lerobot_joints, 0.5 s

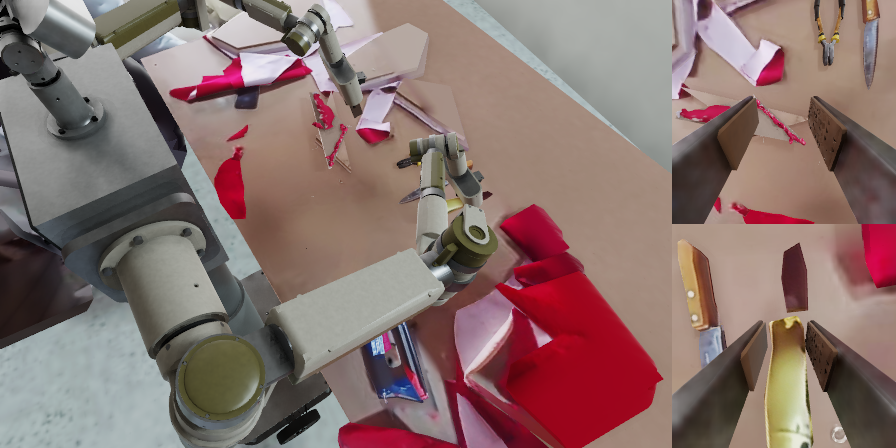R joints -20 90 -45 -126 -64 -116, 716 -155 58, 39 -7 -92, -17 -99 0, 35. L joints 6 61 -96 -68 78 -61, 568 194 195, 30 -5 -95, -15 -99 0, 45. Camera 78 -486 983, 27 42 -86, 84 -54 0
{"right_j1.pos": -19.7, "right_j2.pos": 90.2, "right_j3.pos": -44.9, "right_j4.pos": -125.7, "right_j5.pos": -64.3, "right_j6.pos": -116.3, "right_grip.pos": 42, "left_j1.pos": 6.5, "left_j2.pos": 61.5, "left_j3.pos": -95.7, "left_j4.pos": -68.5, "left_j5.pos": 78.4, "left_j6.pos": -60.9, "left_grip.pos": 53}

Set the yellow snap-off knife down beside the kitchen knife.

{"right_j1.pos": -20.1, "right_j2.pos": 92.3, "right_j3.pos": -41.0, "right_j4.pos": -125.7, "right_j5.pos": -62.4, "right_j6.pos": -119.3, "right_grip.pos": 0, "left_j1.pos": 6.6, "left_j2.pos": 61.9, "left_j3.pos": -95.5, "left_j4.pos": -68.3, "left_j5.pos": 78.6, "left_j6.pos": -61.2, "left_grip.pos": 52}
